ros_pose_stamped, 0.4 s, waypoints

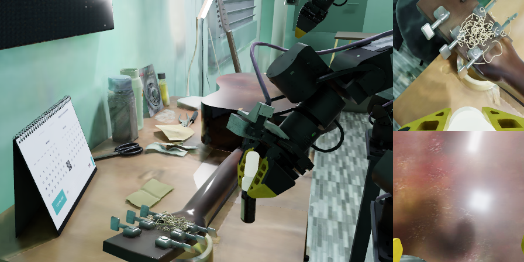R 272 -273 319, 49 0 -87, 1 -100 1, 94. L 244 407 151, 51 51 -70, 69 -72 -2, 24. Camera 136 891 433, 36 -86 -36, -92 -38 1
right_pose: {position: {x: 0.2722, y: -0.2733, z: 0.3192}, orientation: {x: 0.968, y: 0.006, z: 0.251, w: 0.002}}
right_gripper: {position: 0.0944}
left_pose: {position: {x: 0.2445, y: 0.4071, z: 0.1510}, orientation: {x: -0.856, y: -0.341, z: -0.357, w: 0.155}}
left_gripper: {position: 0.0244}

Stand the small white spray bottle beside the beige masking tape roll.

left_pose: {position: {x: 0.2114, y: 0.4486, z: 0.0875}, orientation: {x: -0.838, y: -0.356, z: -0.379, w: 0.163}}
left_gripper: {position: 0.0202}
